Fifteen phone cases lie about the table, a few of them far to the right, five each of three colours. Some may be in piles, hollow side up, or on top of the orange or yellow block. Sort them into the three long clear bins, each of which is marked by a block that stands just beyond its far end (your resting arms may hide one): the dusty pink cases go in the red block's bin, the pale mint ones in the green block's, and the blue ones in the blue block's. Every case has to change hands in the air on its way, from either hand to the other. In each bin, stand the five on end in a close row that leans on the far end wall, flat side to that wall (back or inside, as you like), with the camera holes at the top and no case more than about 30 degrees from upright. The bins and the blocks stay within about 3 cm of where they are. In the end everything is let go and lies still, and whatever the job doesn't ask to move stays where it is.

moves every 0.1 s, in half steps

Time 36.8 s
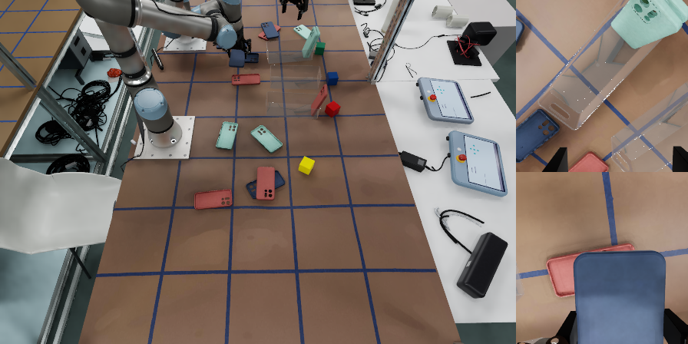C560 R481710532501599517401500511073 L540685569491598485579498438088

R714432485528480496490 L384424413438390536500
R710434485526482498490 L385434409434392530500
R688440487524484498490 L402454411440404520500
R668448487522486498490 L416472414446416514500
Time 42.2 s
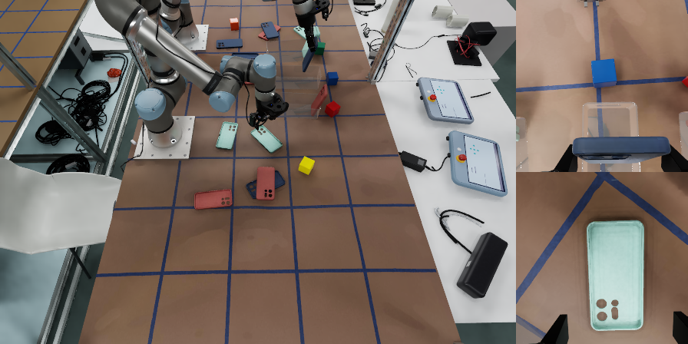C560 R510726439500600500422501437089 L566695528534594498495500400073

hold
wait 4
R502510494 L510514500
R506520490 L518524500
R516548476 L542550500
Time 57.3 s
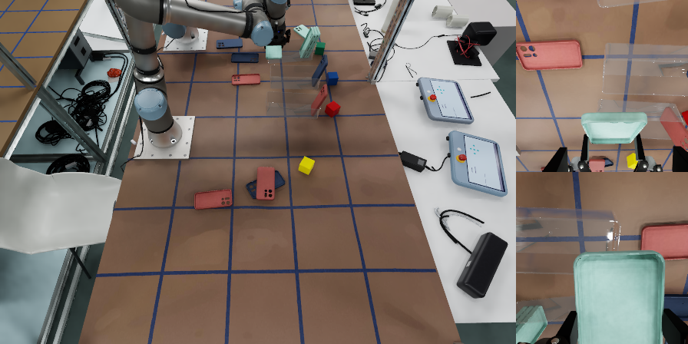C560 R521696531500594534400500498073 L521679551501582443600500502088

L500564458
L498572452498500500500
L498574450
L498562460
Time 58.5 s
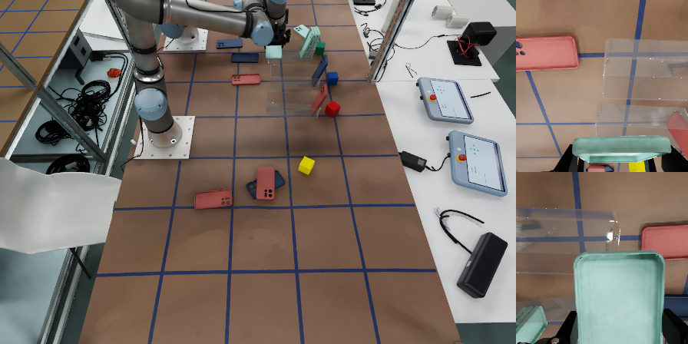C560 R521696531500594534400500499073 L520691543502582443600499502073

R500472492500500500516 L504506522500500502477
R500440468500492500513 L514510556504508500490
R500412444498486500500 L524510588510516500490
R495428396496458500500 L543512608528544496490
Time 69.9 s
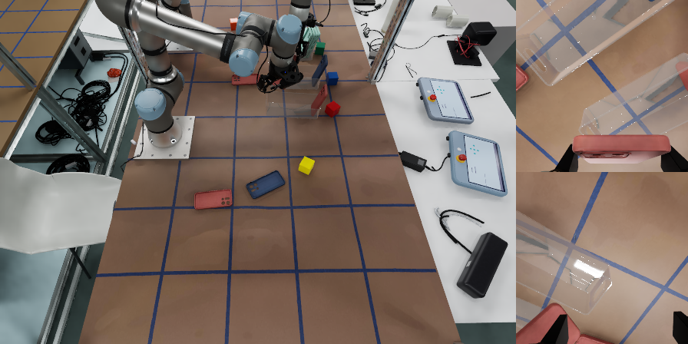C560 R518694457487597521415501447089 L538695500489598484576498436073

R469576290486390490500 L587510406548628444490
R469578290488390488500 L587510406540626440490
R469578290490390486500 L587508406532624436490
R469578290492390486500 L582506414522610440490
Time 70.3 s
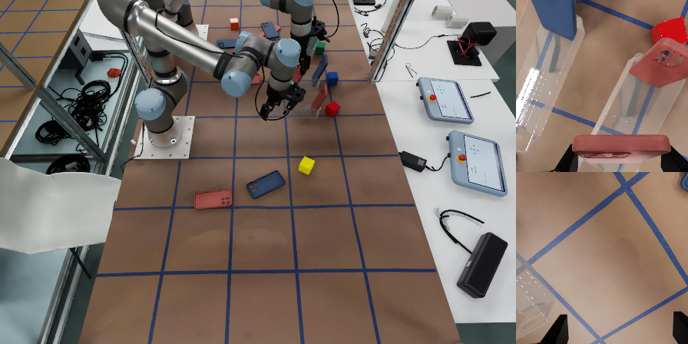C560 R515703432486598510448501415089 L548696489511599502532498405073

R471578290494390484500 L572506422514598446490
R471580290494390484500 L556506440510574458490
R471580290496392482500 L540508456506556468490
R471578294498394482500 L526506472504536480490
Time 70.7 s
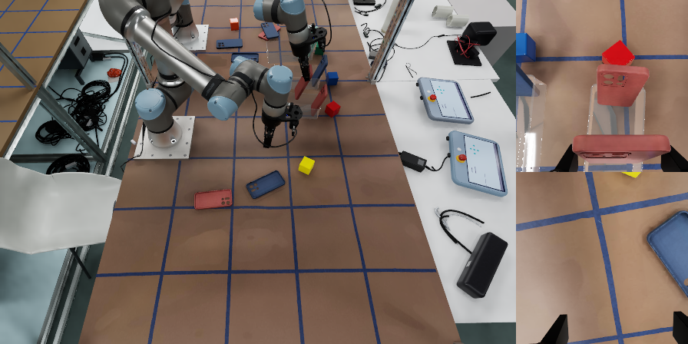C560 R512713406490600502491501400089 L556696481530595499498499400073

R471576298500394482500 L514506484502522488490
R473568318502406486500 L508504492500512494490
R475562338502416486500 L504504496500506496490
R479548376502434490500
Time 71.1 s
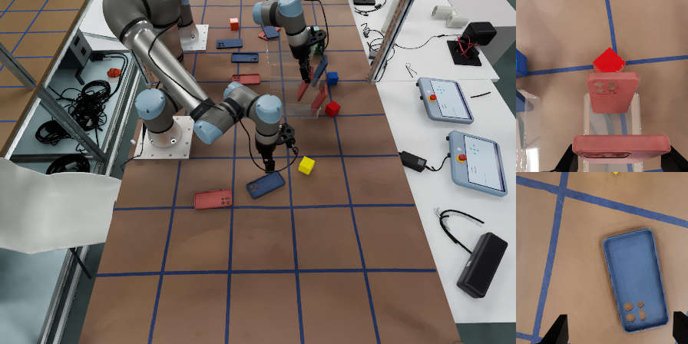C560 R509721384497600500531500405089 L557697480533594497491500400073

R483536406502450492500
R490524440502468496500
R494514466502482498500
R496508482502490500500
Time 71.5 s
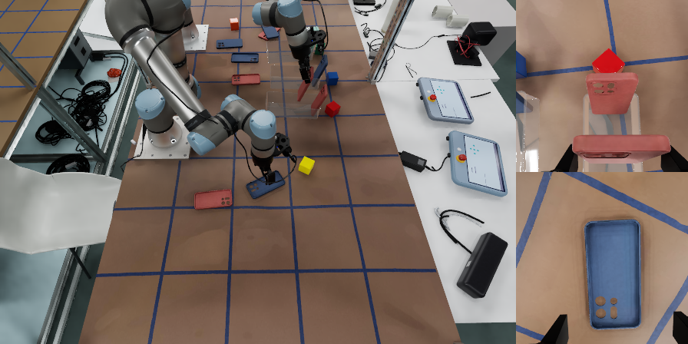C560 R507725375499600500546500411089 L557697480534594497491500400073

R500504490
R500502494
hold
hold
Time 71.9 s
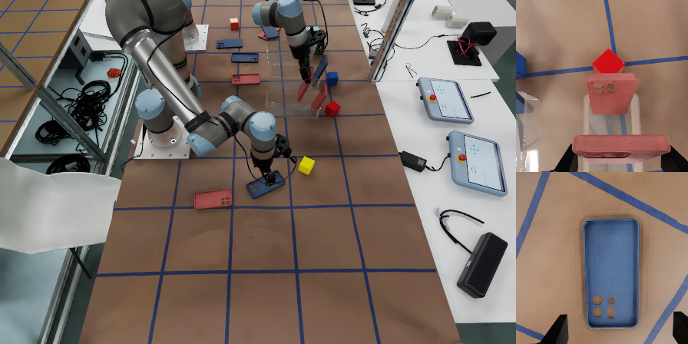C560 R507725374499600500547501412089 L557697480534594497491500400073

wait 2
R506510504 L508510500
R512522506 L518520498
R526550516 L542548496500498498490
R538576524 L564578496
R538594526500502498500 L574596494500498496490
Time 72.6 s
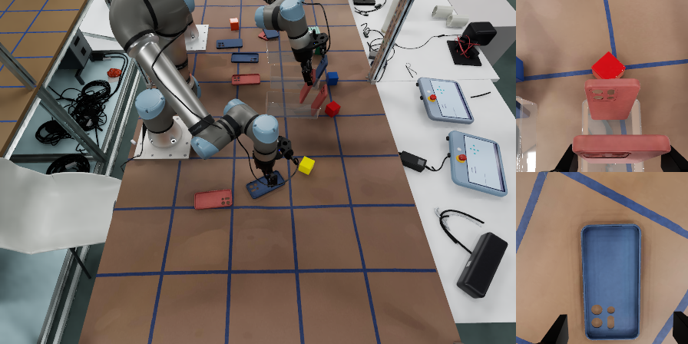C560 R510730375499600500548501412089 L561701479535594497491500400073

R536606526 L580606494
R526600520 L568600496
R518592516 L558592496
R510572510 L542574498
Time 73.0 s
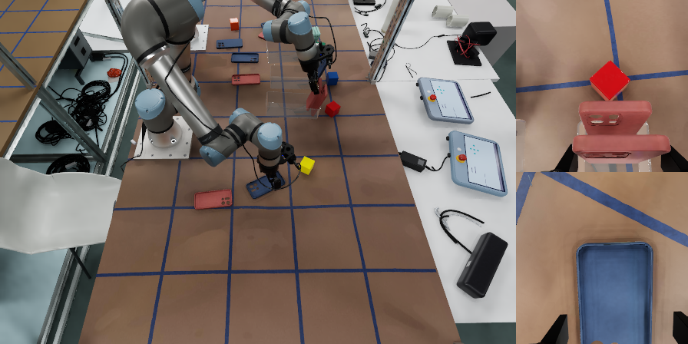C560 R513742378500600501547500412089 L569712478536593497491500400073

R506554508 L530558500
R502534506500500500462 L518540500
R502520504500500500462 L512526500
R500512504500500500462 L506516500500498500516
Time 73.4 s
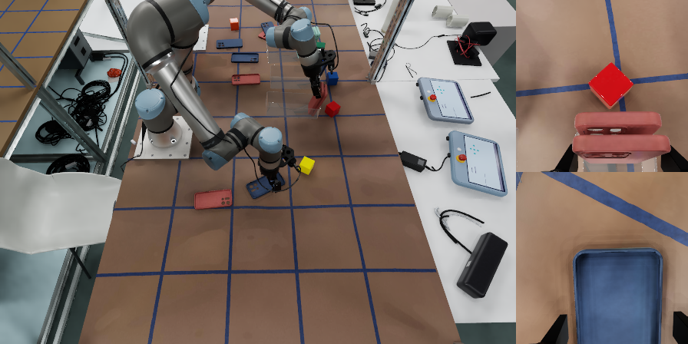C560 R514747378500600501547500412082 L572717478536593497491500400073

R500506502 L504510500500498500516
R500490502500500500476 L496496502500498500516
R500474502500500500478 L488482502500498500516
R500432502500500500478 L464446504500498500513
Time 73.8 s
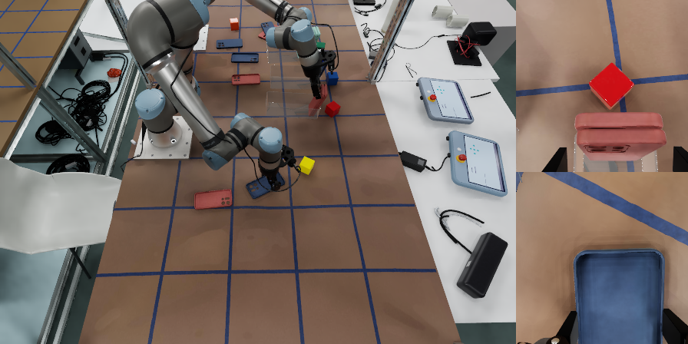C560 R514746378500600501547501412073 L572717478536593497492500400088

R502390502500502500478 L442412506500496502500
R502352530498514502490 L416388532500474514500
R504328558498528504490 L396374559500452528500
R505346610496550508490 L389382591496426544500
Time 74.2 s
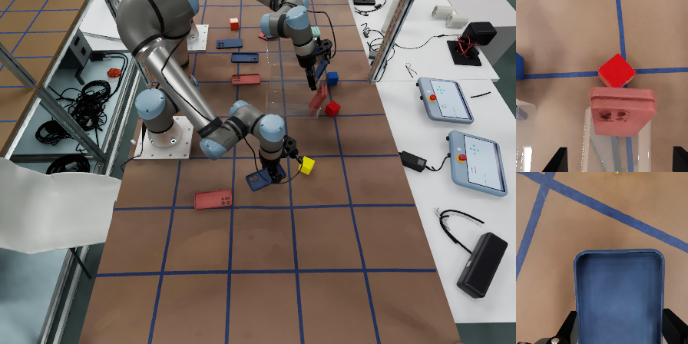C560 R514731381499600501542501409073 L563705481531595500501500400088

R507370654496570512490 L385394613490406556500
R507402688496586514490 L389402627482394560500
R509426708496596516490 L389410635476386564500
R509440718498600518490 L391414635468382562500
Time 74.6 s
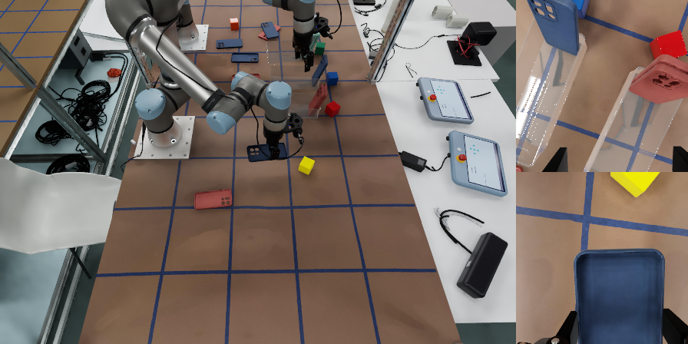C560 R515718402494600501511501401073 L549693496507600502541499409088

R509448724498602518490 L391416637460382560500
R509450726500604518490 L393420635452380554500
R509452730502604518490 L393420633446380548500
R509454730506604518490 L395428627440380540500
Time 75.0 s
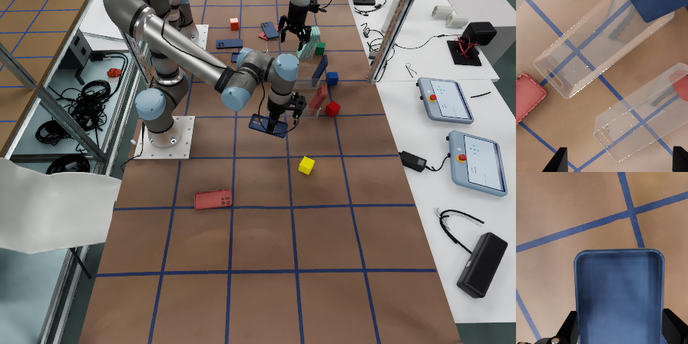C560 R517712429487599505468501405073 L536683512488597481580499440088

R509454732508604516490 L397434621436380534500
R509454732510606516490 L407452601438390524500
R511454732510606514490 L416470582442400516500
R511454732512606514490 L436494552456426510500
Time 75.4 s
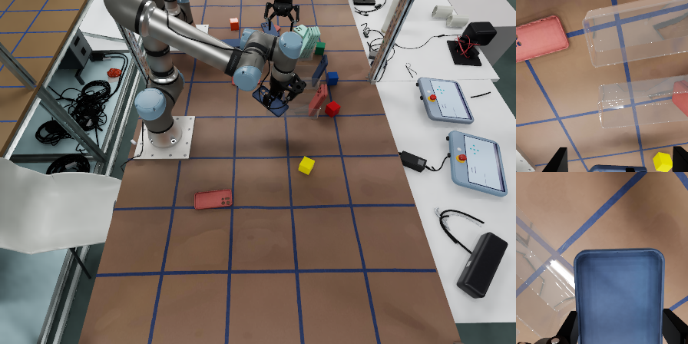C560 R518707457485598515431501428073 L525676525493588452599499484088

R511454732514604512490 L456512526468448506500
R511456728516604510490 L472516510482470504500
R511456726516602508490 L486514502490484502500
R511460704516592506490 L492508500496492502500
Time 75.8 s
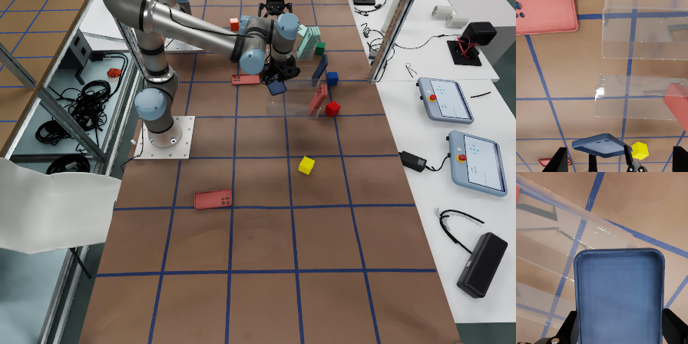C560 R520702484490596526407500464073 L521677527500582443600500500088

R509462682514582504490 L498504500
R507470642512564504490
R503478606510548502490
R502486568506530502490
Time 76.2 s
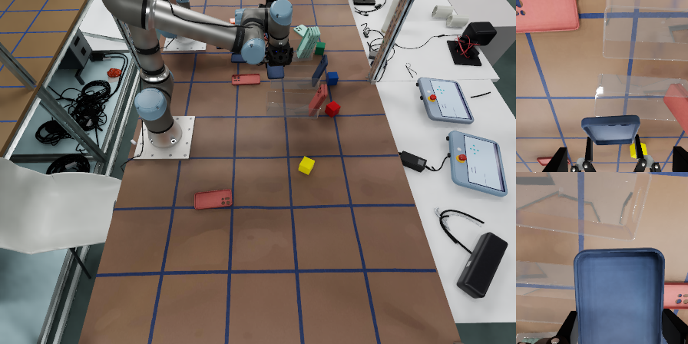C560 R521698502498594533400500493073 L521678527500582443600501501088

R500492540504518500490
R500494522502510500490
R498498512
R498498506
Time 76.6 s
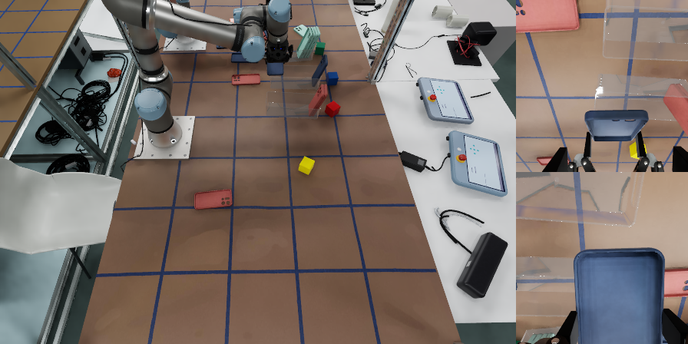C560 R522697506499594534400500498073 L521678527500582443600501502088

R498500504
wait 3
L500512494
L500522488
L500546472
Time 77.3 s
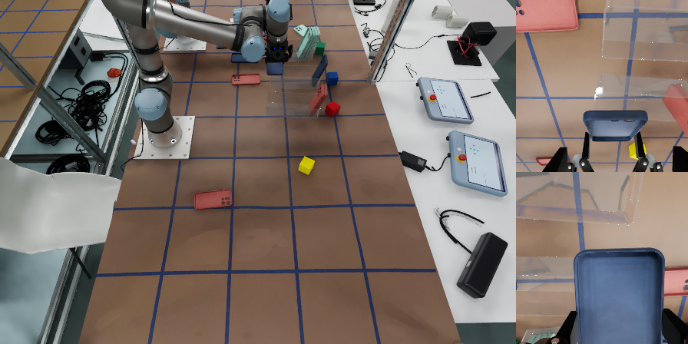C560 R521697506500594534400500499073 L521679526500582443600501502088

L500568456
L500578450
L502580450498500498500
L500566458
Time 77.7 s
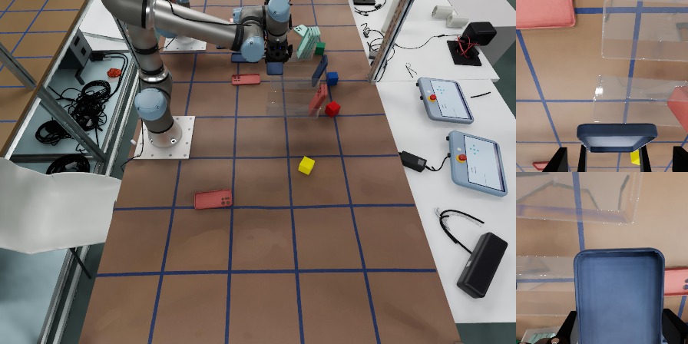C560 R521697506500594534400500499073 L522686522500582443600501502088

L500552468
L500534478500502500462
L498520486500502500462
L498510492500502500462
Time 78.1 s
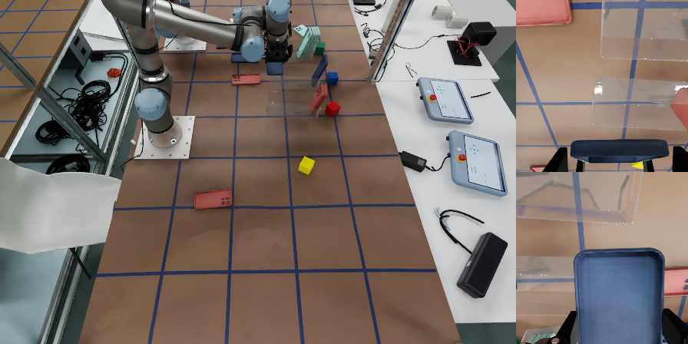C560 R521697506500594534400500499073 L522692518501582442600500501082

L498504496
R500500500500498500516 L500502498500500500474
R498500502500498500516 L500502498500500500477
R498486496500498500516 L502504510500500500477
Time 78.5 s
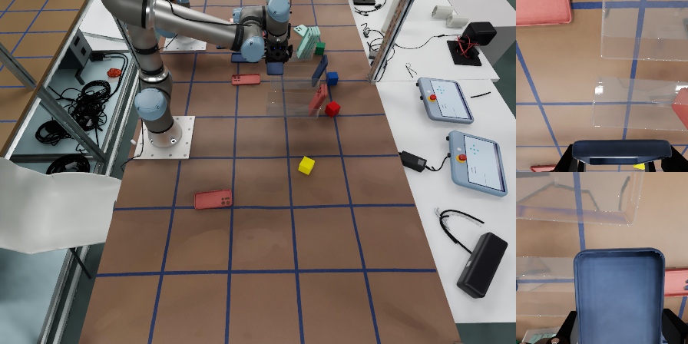C560 R522697506500594534400500499073 L521692518500582442600500501073

R498472492500498500516 L504504524500500500477
R496440466500504500513 L518508554508512500490
R492412442498508500500 L532510584514524500490
R471430394494522500500 L554508580532552494490
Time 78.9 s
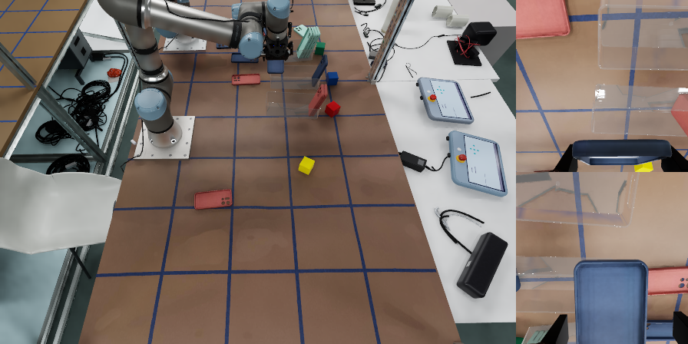C560 R521691503500594534400500500089 L523694523498583445600500497073

R453458354492536500500 L574508568546578492490
R435496322488548502500 L588508544558600484490
R421528302486556502500 L594506525564616478490
R415548294486560504500 L598504511564624468490
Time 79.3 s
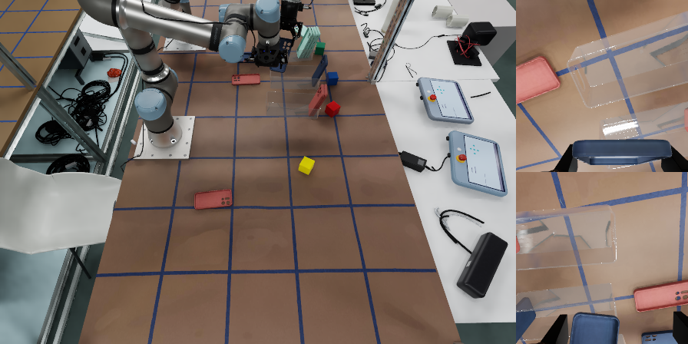C560 R515688486504595530401500514089 L532695529488592463594499467073

R411558290486562504500 L602502505562626460490
R409564289486564506500 L604502501556628452490
R409566289486564506500 L608500497552628444490
R409566289486564506500 L608500495542624438490
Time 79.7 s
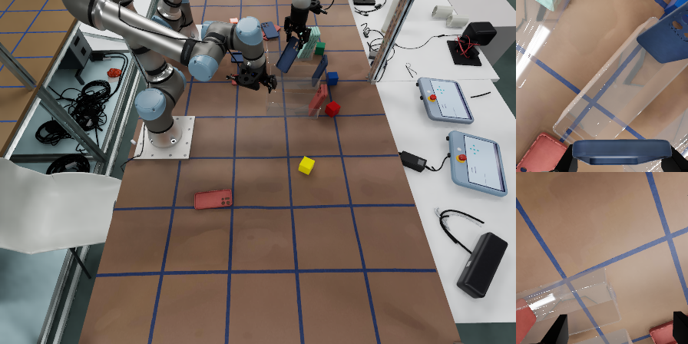C560 R504696458510597522409500542089 L546696530497600495559498419073

R407566289486564508500 L608498491534622436490
R407566289486564508500 L596498491526608440490
R407566289488564510500 L584500492518596446490
R407566289488564510500 L562498494512574456490
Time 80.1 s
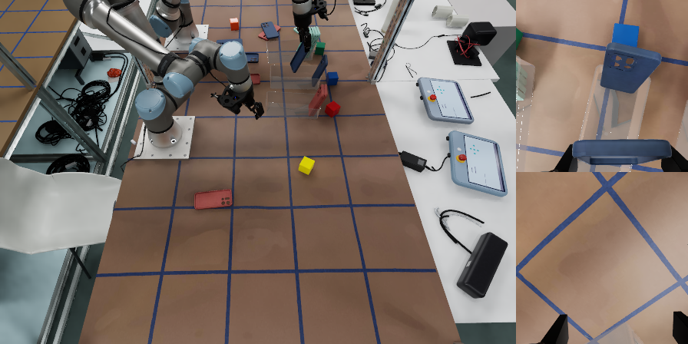C560 R494703435511598515422500562089 L557697530519598502520499402073

R407564289490564510500 L546494496506556466490
R405564289490564512500 L528494498504536478490
R405564289490564512500 L516494500502522486490
R405564289492564514500 L510494500500512492490
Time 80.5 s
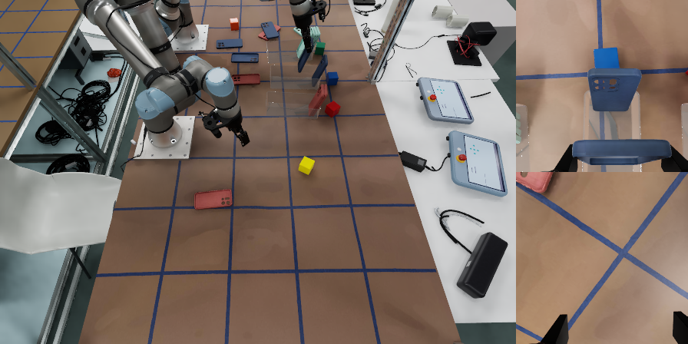C560 R482711406510599506444500583089 L562697529532595499497500400073

R403566289492564514500 L504494500500506496490
R405566293494564514500 L502494500
R405564295494562514500 L500494500
R415558314496556512500 L500494500
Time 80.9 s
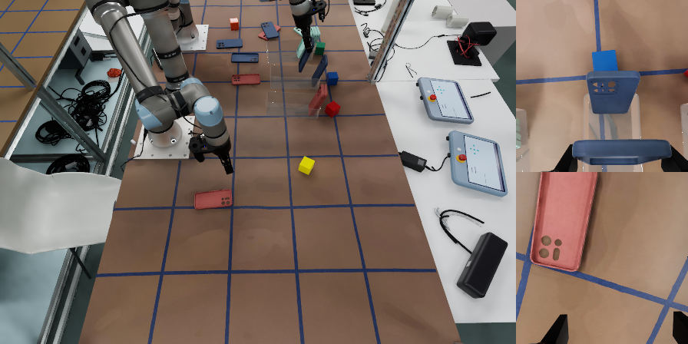C560 R472719382505600502467500594089 L563697529533594498495500400073

R423550332496550512500 L500494500
R441540370498540510500 L500494500
R455530402498530508500 L500496500
R472520436498520504500
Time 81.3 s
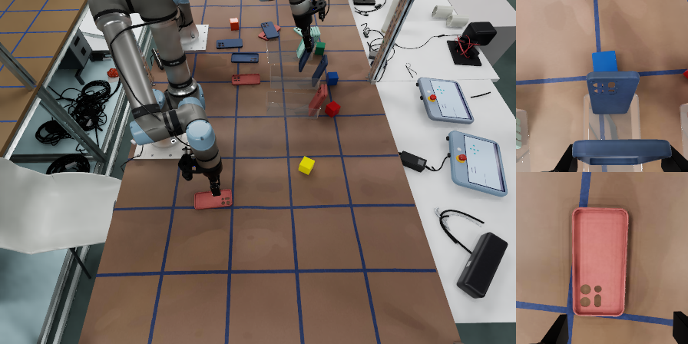C560 R464724366501600500483500599089 L563696529533594498495500400073

R482512462500512502500
R490506478
R494502488
R498500494
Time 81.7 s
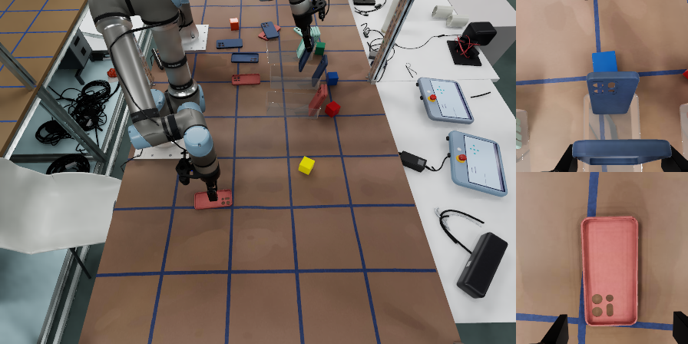C560 R462726361500600500488500599089 L563696529534594498495500400073

hold
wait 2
R492510498 L510512500
R486522496 L518522500
R468550492 L544550498
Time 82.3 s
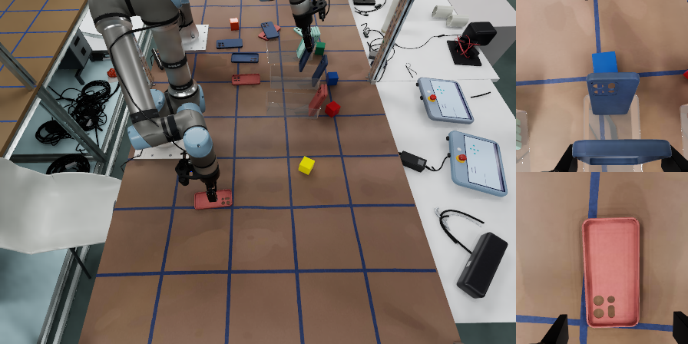C560 R462726361500600500489500599089 L564697529534594498495500400073

R452576492 L566578498500498498490
R448592492 L578594496
R450604492 L582604496
R462598496 L572600498
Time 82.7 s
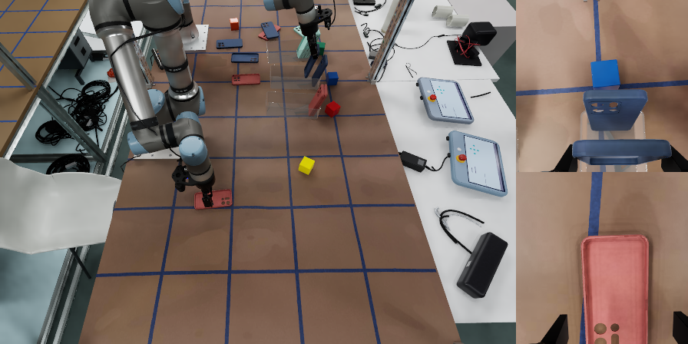C560 R457735360500600500489500599089 L571705529534594498496500400073

R474590498 L560592498502500498490
R484570500 L542574498
R490554500 L530558500
R494534500498500502462 L518538500
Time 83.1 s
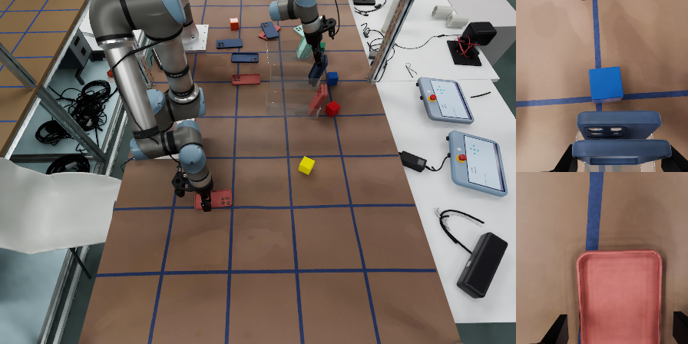C560 R454745359500600500489500599089 L578716528535594499496500400073

R498520500498500502462 L510524500
R498510502500500500462 L506514500500500500515
R500506502 L504508500500500500515
R500488502500500500476 L496494500500500500515
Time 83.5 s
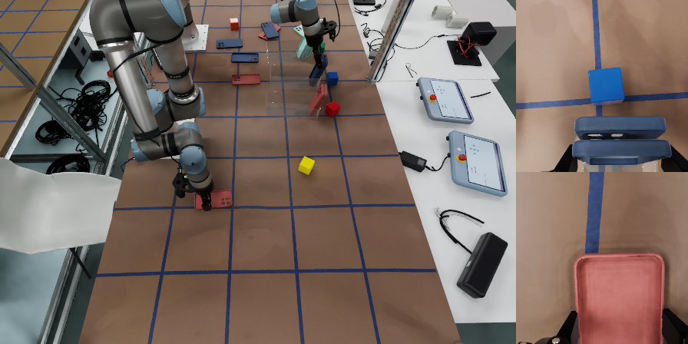C560 R454747359500600500489500599072 L579718528535594499496501400074

R500474502500500500479 L488480500500500500515
R500430502500500500479 L466448500500498500513
R500390500500500500479 L446416500
R514354526500490498490 L416390496498476514500
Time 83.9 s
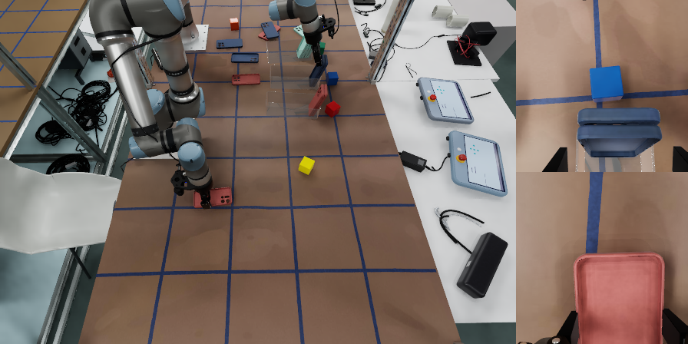C560 R454740360500600500489500599072 L576713528535594499497501400088

R526330552500482496490 L390372491498456526500
R553348602500466492490 L376376485492430542500
R575374642502454490490 L368382479488408554500
R591408673504444488490 L366394473480394560500
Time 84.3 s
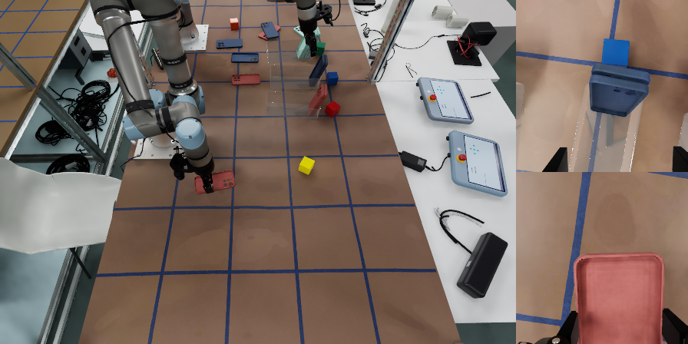C560 R459722369503600501477500597072 L562699527520598503522499402088

R599432693504438486490 L364402469474386564500
R603448703506434486490 L366408467466382562500
R605456709508432486490 L368410465458380560500
R607460711508432486490 L370414463450378554500
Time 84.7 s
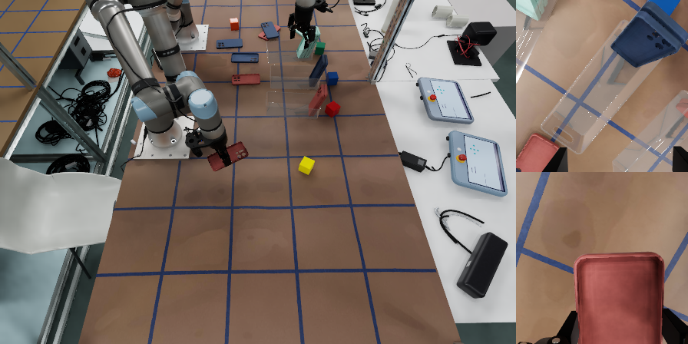C560 R472715393508600504452500588072 L546688523494600493565498424088

R607460711510430486490 L372416459444378548500
R607460711510430488490 L374426455438380540500
R607460711510430488490 L378434451436382532500
R607460713512432488490 L394452447440396522500
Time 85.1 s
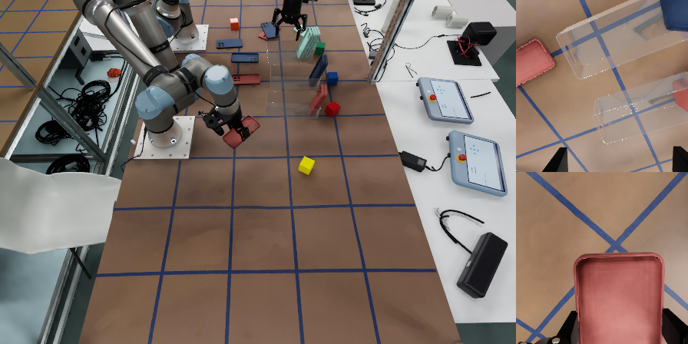C560 R484711415511599510432500573072 L533680518488594468592498460088

R607460713512432490490 L406470445446408516500
R607460713514432490490 L430490450458434510500
R607460713514432492490 L450506458472454506500
R605462715514432494490 L468510472482474504500
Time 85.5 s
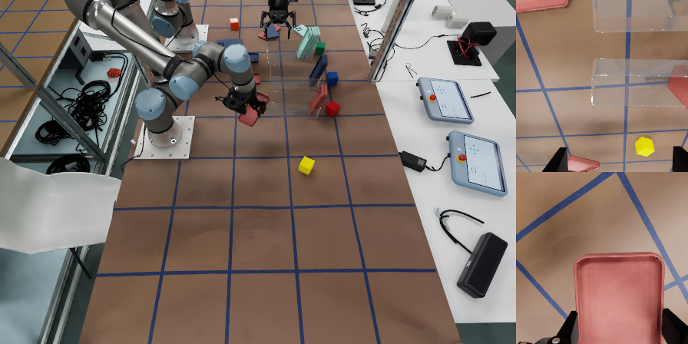C560 R499705443511597520412500548072 L523678511499584445600500497088

R605462715514430494490 L482508482490486502500
R605462711516432496490 L488504490494494500500
R603464709516432496490 L492502494
R593466689514440498490 L494500496
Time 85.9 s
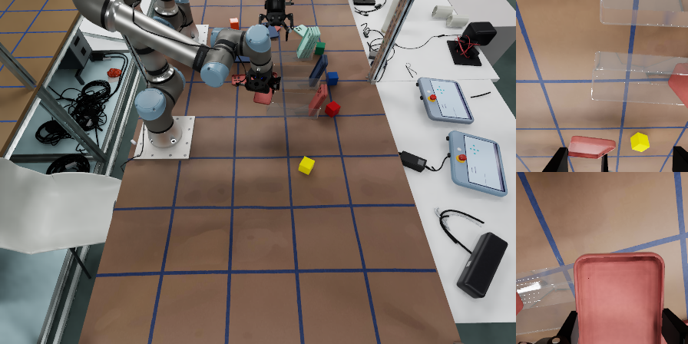C560 R510701465507596527403500525072 L522678509501582443600500501088

R583470670512446498490 L496498498
R563478632510458498490 L496498498
R549484600508468498490
R530490564506478500490
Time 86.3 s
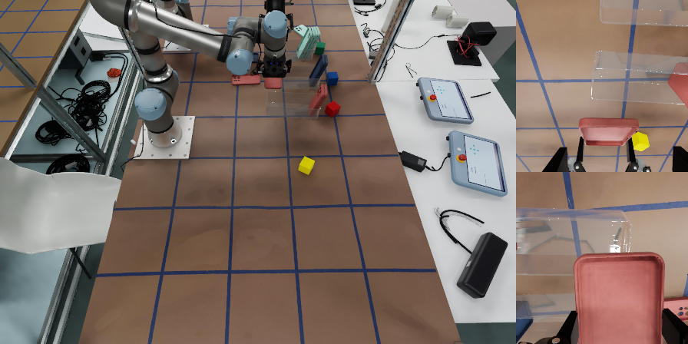C560 R520698485501594533400500503072 L522679509501582442600500501088

R518494538502488500490
R508498520502492500490
R504498510
R502500504
